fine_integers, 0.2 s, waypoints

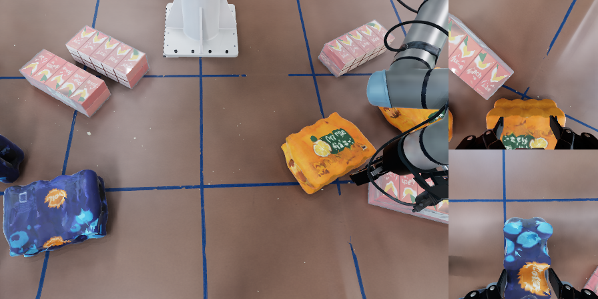R 516 -632 155, 1 1 -100, -100 2 -1, 78. L 622 393 144, -15 -8 -99, 45 -89 0, 88. Camera 852 -4 791, -42 7 -90, 6 100 5
51576,-63153,15453,-21889,22322,40,7755,62201,39284,14391,30072,7182,-2590,8755

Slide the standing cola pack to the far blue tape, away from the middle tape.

51175,-63837,15156,-21848,22540,68,6643,62259,39274,14461,30080,7187,-2590,8724
